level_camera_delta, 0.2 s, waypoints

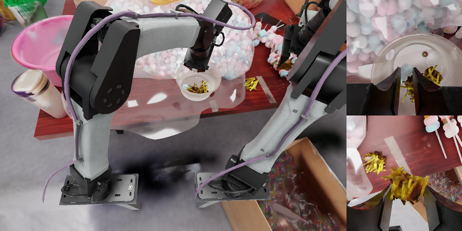R 383 440 449, 7 95 31, 97 1 -24, 47. L 83 479 470, 13 81 57, 94 9 -33, 19. Camera 564, 1 87 50, 100 -1 0

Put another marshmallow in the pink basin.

R500500500500500500497 L500487499502500498497
